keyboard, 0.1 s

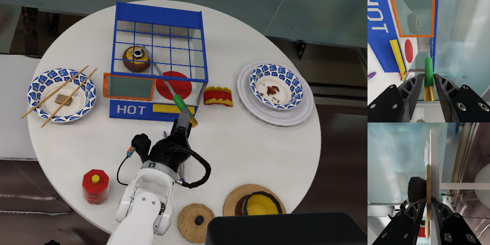R 367 851 211, -24 0 97, 0 100 0, 8. L 135 681 462, 25 0 97, 0 -100 0, 18. Camera 856, 16 83 53, 98 -19 0

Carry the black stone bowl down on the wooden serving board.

R> x8 L> a1 w2 x18
